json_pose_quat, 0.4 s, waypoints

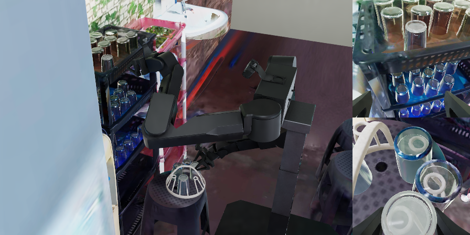R 350 -140 -273, 69 34 -64, 46 -89 3, 49. L 550 67 365, 89 -27 -38, -29 -96 1, 71. Camera -167 1402 1137, 31 -76 -56, -93 -38 0
{"right": {"position": [0.350, -0.140, -0.273], "rotation": [0.087, -0.879, -0.220, -0.415], "gripper": 0.049}, "left": {"position": [0.550, 0.067, 0.365], "rotation": [0.084, 0.821, -0.121, 0.551], "gripper": 0.071}}

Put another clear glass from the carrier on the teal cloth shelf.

{"right": {"position": [0.349, -0.139, -0.257], "rotation": [0.085, -0.883, -0.216, -0.409], "gripper": 0.007}, "left": {"gripper": 0.072}}
